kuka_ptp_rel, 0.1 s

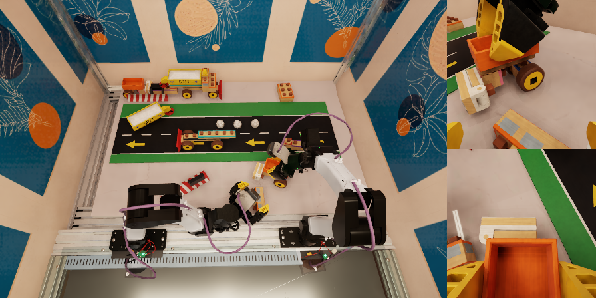R joints 2 73 42 -39 -40 -60, 249 -192 94, 23 65 -72, 93 -36 -2, 52. L joints -84 110 35 59 -32 -7, 133 -122 82, 61 -76 -23, -78 -62 -1, 92. Camera -166 -1 943, 50 -1 -87, -1 -100 0

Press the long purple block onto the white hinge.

R: PTP_REL {A1 -0.02, A2 -0.06, A3 0.10, A4 -0.10, A5 -0.01, A6 -0.03}
R: GRIP(10.9)
L: GRIP(93.0)
